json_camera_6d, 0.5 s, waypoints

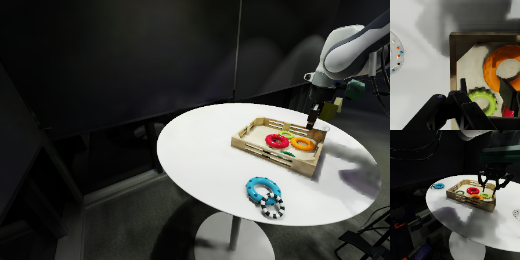R 487 -22 661, 4 86 50, -67 39 -63, 47. Camera 403, -4 -88 -48
{"arm": {"position": [0.487, -0.022, 0.661], "rotation": [0.738, 0.312, -0.598, -0.673, 0.395, -0.625], "gripper": 0.047}}

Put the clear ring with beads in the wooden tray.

{"arm": {"position": [0.586, -0.057, 0.730], "rotation": [0.704, 0.316, -0.636, -0.709, 0.363, -0.604], "gripper": 0.047}}
